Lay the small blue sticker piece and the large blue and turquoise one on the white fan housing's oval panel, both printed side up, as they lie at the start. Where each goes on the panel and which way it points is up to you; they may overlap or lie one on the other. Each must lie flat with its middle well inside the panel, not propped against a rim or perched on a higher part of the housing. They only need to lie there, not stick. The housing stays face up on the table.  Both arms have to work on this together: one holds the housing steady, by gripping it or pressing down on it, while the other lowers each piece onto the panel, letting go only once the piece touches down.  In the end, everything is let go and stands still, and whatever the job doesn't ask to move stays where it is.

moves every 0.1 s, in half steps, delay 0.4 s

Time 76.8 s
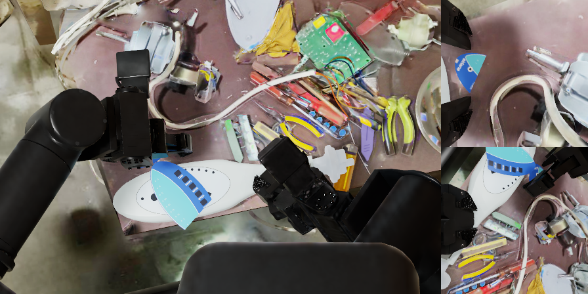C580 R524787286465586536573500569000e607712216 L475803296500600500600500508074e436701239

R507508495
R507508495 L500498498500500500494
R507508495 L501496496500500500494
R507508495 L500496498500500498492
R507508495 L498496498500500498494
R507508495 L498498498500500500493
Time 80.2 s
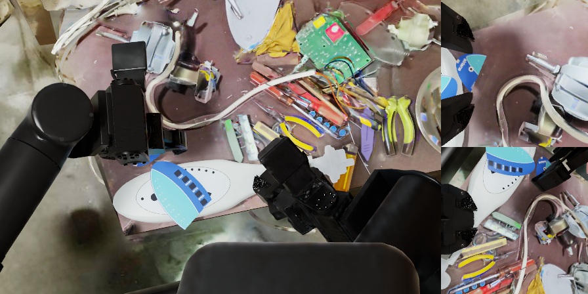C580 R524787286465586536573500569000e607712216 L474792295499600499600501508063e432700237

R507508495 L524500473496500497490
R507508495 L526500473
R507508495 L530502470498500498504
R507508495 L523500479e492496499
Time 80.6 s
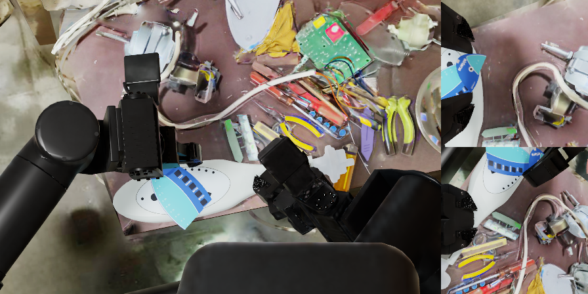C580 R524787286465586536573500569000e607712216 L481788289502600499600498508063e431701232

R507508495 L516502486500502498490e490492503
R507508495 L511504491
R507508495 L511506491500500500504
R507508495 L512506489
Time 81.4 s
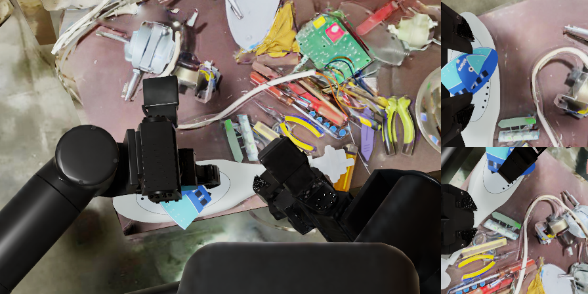C580 R524787286465586536573500569000e607712216 L488790281503600497600497508063e431702229

R507508495 L502498500500502500490
R507508495 L501498504
R507508495 L501498504500500500504
R507508495 L504498503
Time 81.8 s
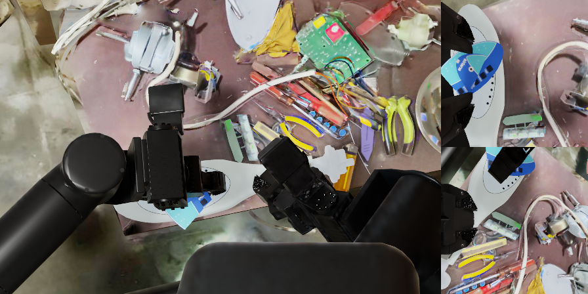C580 R524787286465586536573500569000e607712216 L490791278504600497600496508063e430702229

R507508495 L504496503500500500490
R507508495 L502498502
R507508495 L504498503500500498504
R507508495 L503498505
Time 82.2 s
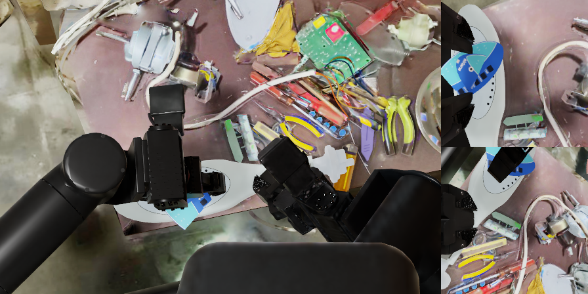C580 R524787286465586536573500569000e607712216 L490791278504600496600496507063e430702229

R507508495 L501498504500500500490
R507508495 L499496504
R507508495 L502496502500500500504
R507508495 L501496504
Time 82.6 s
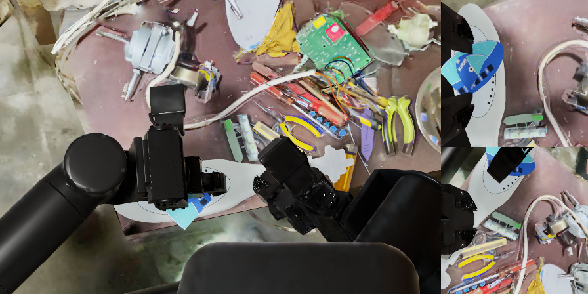C580 R524787286465586536573500569000e607712216 L491791278504600496600496508063e430702229

R507508495 L501496504502500498490
R507506495 L501498504
R507508495 L500498502500500500504
R507508495
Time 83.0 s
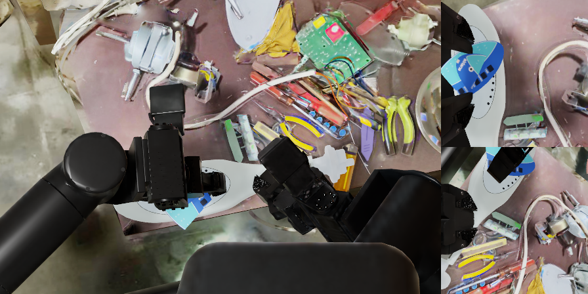C580 R524787286465586536573500569000e607712216 L490791278504600496600496508063e430702230

R507508495 L501498504500500500490
R507508495 L501498504
R507508495 L501498504500500500504
R507508495 L501498504
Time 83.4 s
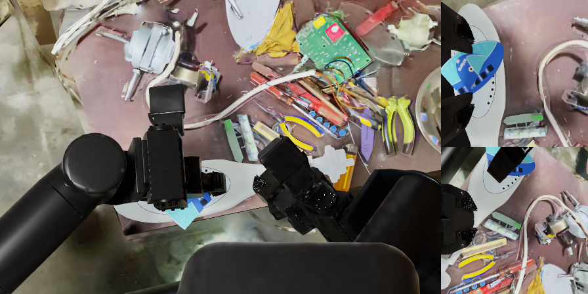C580 R524787286465586536573500569000e607712216 L490791278504600496600496508063e430702229

R507506495 L502496502502500500490
R507508495 L502496502
R507508495 L502498502500500500504
R507508495
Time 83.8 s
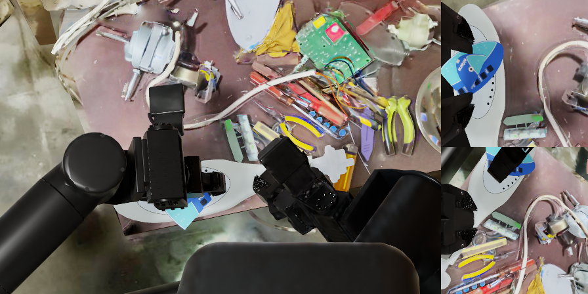C580 R524787286465586536573500569000e607712216 L490791278504600496600496508063e430702229

R507508495 L500498502500500500490
R507508495 L502496502
R507508495 L501498504500500500504
R507508495 L501500504
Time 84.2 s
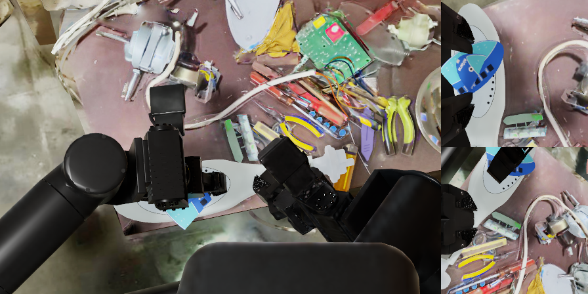C580 R524787286465586536573500569000e607712216 L490791278504600496600496508063e430702229

R507508495 L502502502500500498490
R507508495 L502504502
R507508495 L500504502502500500504
R507508495 L498506502
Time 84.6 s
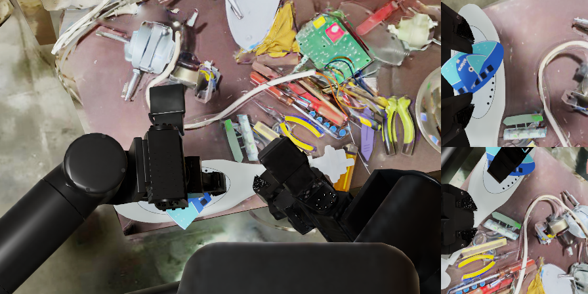C580 R524787286465586536573500569000e607712216 L490791278504600496600496508063e430702229

R507508495 L500500500500500500490
R507508495 L500500500
R507506495 L500498500500500500504
R507508495
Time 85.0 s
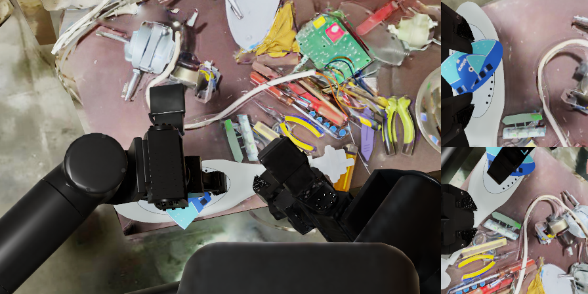C580 R524787286465586536573500569000e607712216 L491792279505600497600495508063e430702229

R507508495 L500498500500500500516
R507508495 L500500500500500500516
R507508495 L500498500500500500512
R507508495 L500498500500500500506
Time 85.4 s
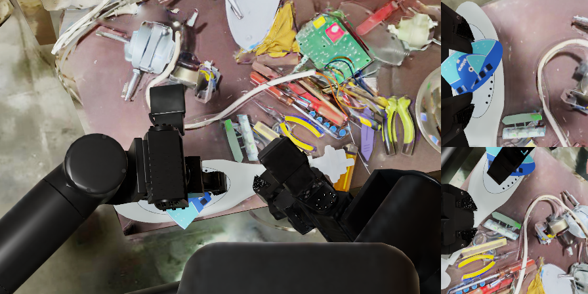C580 R524787286465586536573500569000e607712216 L491792279505600497600495508063e430702229

R507508495
R507508495
R507508495
R507508495
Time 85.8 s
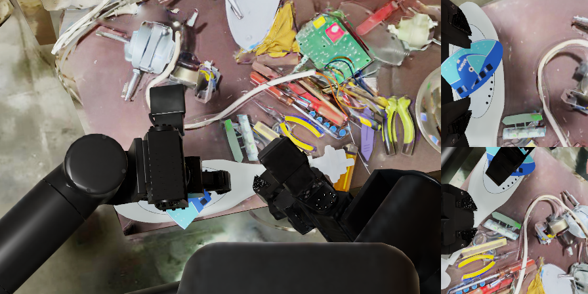C580 R524787286465586536573500569000e607712216 L491792278505600497600495508077e430702229

R507508495 L500492502
R507508495 L500484502
R507508495 L499466504
R507508495 L497452504
R507490495 L493448507
R507472495 L489450507e470474510
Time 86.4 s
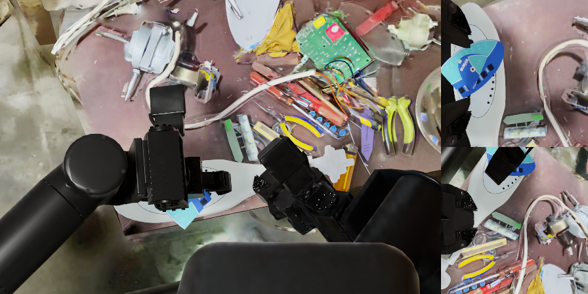C580 R524787286465586536573500569000e607712216 L491791278505600497600496508078e430702229

R509448495500500500540 L487450508e468468514
R513436492500500502540 L483448508
R511460495500502502540 L491470505
R504486503502502500524 L497490506
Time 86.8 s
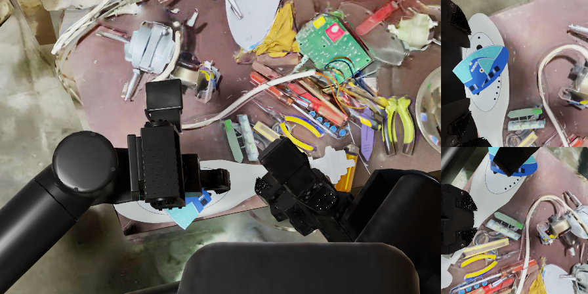C580 R525785285467587535572500569000e607712216 L490781278505600496600495508078e426700229

R502498500500500500513e506498503
R500500498500500500505
hold
hold
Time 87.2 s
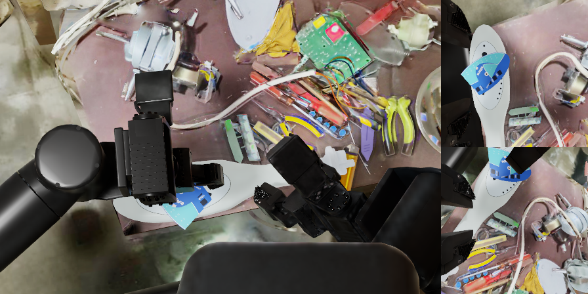C580 R527777284466587535572500569040e607711215 L488775279505600497600495508078e422696230

hold
hold
hold
hold
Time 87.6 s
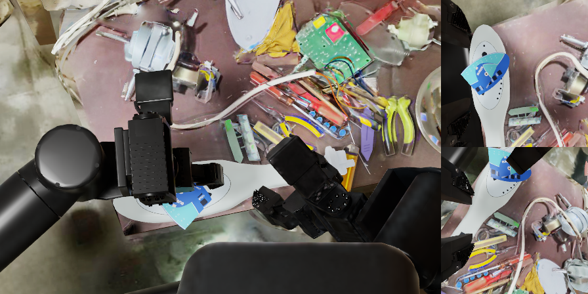C580 R527777284466587535572500569048e608711215 L488775279505600497600495508078e422696230

hold
hold
hold
hold
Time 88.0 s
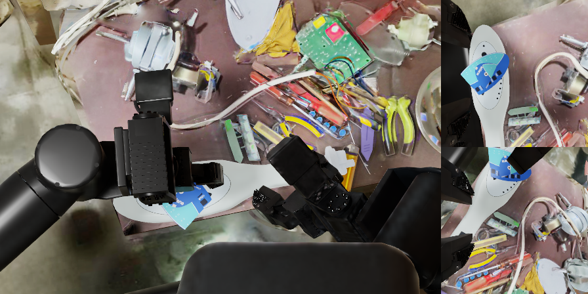C580 R527777284466587536572500569048e608711215 L488774279505600497600495508078e422696230

hold
hold
hold
hold
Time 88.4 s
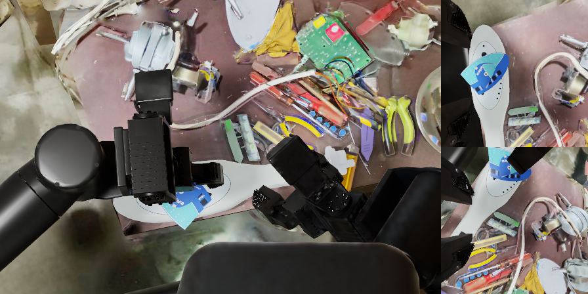C580 R527777284466587536572500569048e608711215 L488774279505600497600495508078e422696230

hold
hold
hold
hold
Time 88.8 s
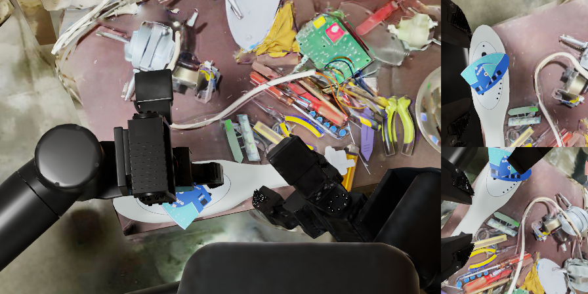C580 R527777284466587536572500569048e608711215 L488774279505600497600495508078e422696230

done
